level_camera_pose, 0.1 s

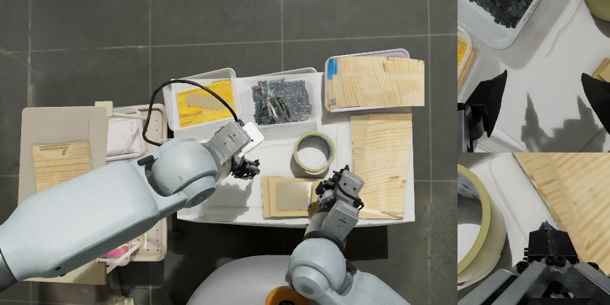R 140 897 -22, 29 77 57, 89 0 -46, 0. L -83 834 19, 21 97 14, 63 -2 -78, 68. Camera 910, -15 99 1, 99 15 0
R535724244529577557589500454000 L479709255521597514563498422068

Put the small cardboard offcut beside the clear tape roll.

R535726244529577556589500454000 L473708261524596512551497414059
